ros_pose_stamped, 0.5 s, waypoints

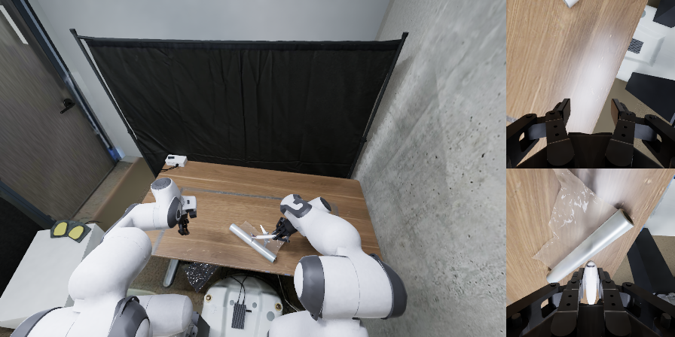R 398 -157 161, -8 54 -84, -99 -15 -1, 16. L 360 272 240, 2 -7 -100, -95 -31 1, 50. Camera -90 -57 1151, 69 4 -72, 9 -100 3
right_pose: {position: {x: 0.3985, y: -0.1572, z: 0.1614}, orientation: {x: -0.726, y: 0.625, z: 0.215, w: 0.190}}
right_gripper: {position: 0.0157}
left_pose: {position: {x: 0.3601, y: 0.2719, z: 0.2395}, orientation: {x: 0.810, y: -0.586, z: 0.026, w: 0.023}}
left_gripper: {position: 0.0503}

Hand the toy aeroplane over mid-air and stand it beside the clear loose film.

right_pose: {position: {x: 0.3797, y: -0.2982, z: 0.1227}, orientation: {x: -0.688, y: 0.670, z: 0.198, w: 0.197}}
right_gripper: {position: 0.0001}
left_pose: {position: {x: 0.3592, y: 0.2714, z: 0.2392}, orientation: {x: 0.809, y: -0.587, z: 0.025, w: 0.021}}
left_gripper: {position: 0.0504}
